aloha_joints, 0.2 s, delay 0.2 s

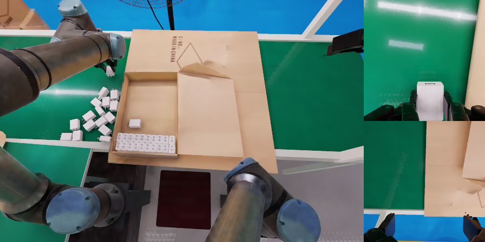R joints 45 -128 110 -96 -70 -40, 378 -362 427, 51 -1 -86, 0 100 -1, 87. L joints 84 -67 103 -126 -90 168, 588 380 53, -1 0 -100, 12 -99 0, 34. Camera 70 -8 750, 36 4 -93, 5 -100 -2
[1.472, -1.166, 1.804, -2.204, -1.571, 2.931, 0.39, 0.787, -2.226, 1.921, -1.681, -1.216, -0.705, 0.99]

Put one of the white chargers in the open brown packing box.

[1.367, -1.354, 1.847, -2.063, -1.573, 2.483, 0.00, 0.787, -2.226, 1.921, -1.681, -1.216, -0.705, 1.00]
